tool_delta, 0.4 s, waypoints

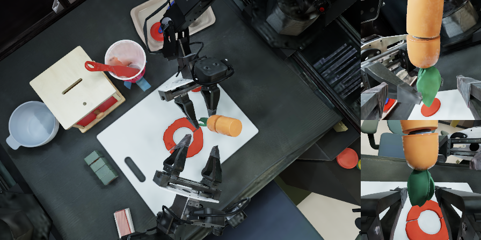R 56 567 76, 32 43 -85, -85 -26 -45, 36. L 48 533 19, 36 -7 93, 82 50 -28, 62. Camera 693, 0 99 13, 100 0 0

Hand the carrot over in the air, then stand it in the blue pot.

R504507495497502498464 L508500499500501499500
